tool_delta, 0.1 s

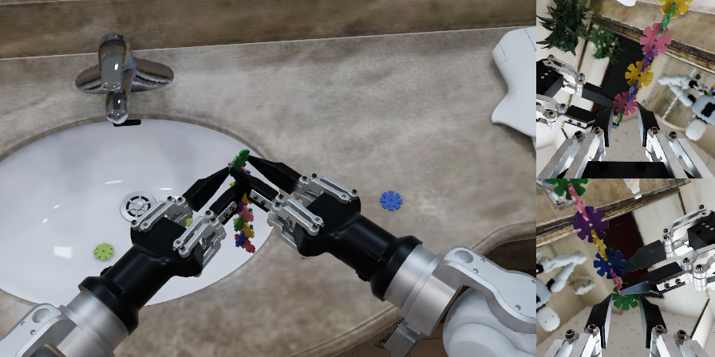R -21 664 420, -79 1 62, -57 -39 -72, 31. L -37 683 419, 63 -1 77, -71 39 59, 31. Camera 963, 0 85 52, 100 0 0

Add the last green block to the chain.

R508497498501502501486 L493498501501498500487
